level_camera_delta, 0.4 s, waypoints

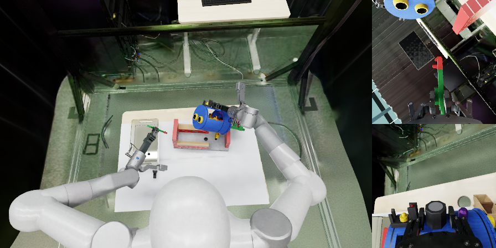R 145 1027 603, -42 65 63, 86 51 5, 40. L -171 981 440, 39 14 91, -56 82 11, 14. Camera 1229, -2 90 43, 100 2 0

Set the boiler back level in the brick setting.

R495506507500500500501 L500500500500500500486
